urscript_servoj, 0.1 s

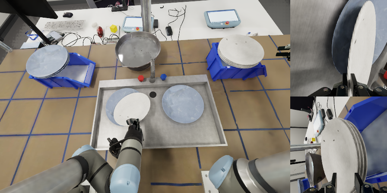R joints 37 -58 77 -80 -35 -36, 645 -651 229, 49 71 -51, -27 -43 -86, 32. L joints -129 -104 -145 16 116 -141, 352 62 100, 69 -2 -72, 67 37 64, 8. Camera 227 -10 687, 41 4 -91, -2 -100 -6
servoj([0.6401, -1.0125, 1.3389, -1.3992, -0.6092, -0.6260]) # right
rq_move(163) # right
servoj([-2.2575, -1.8089, -2.5331, 0.2823, 2.0207, -2.4669]) # left
rq_move(230) # left

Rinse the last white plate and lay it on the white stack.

rq_move(164) # right
servoj([-2.2605, -1.7152, -2.5153, 0.1718, 2.0213, -2.4700]) # left
rq_move(255) # left
